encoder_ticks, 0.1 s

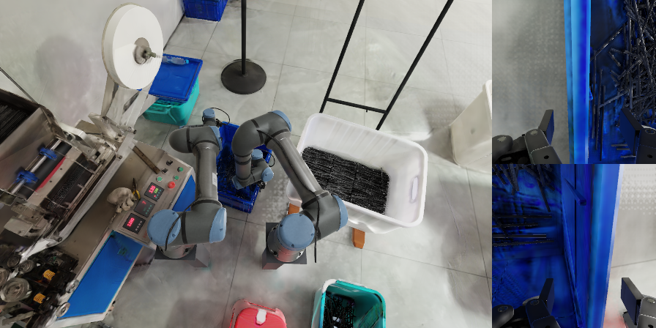R joints -62 -177 -96 -14 96 44, 424 -115 222, -30 -4 -95, -29 -95 13, 63. L joints -82 -191 -38 -49 91 25, 748 185 220, -13 -2 -99, -30 -95 6, 62. Camera -197 -46 1778, 46 0 -89, 3 -100 2
1339,33,959,1890,3141,2553,63,1111,-126,1617,1493,3078,2329,62

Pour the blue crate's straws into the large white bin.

1339,24,967,1890,3141,2553,63,1111,-137,1631,1490,3079,2329,63
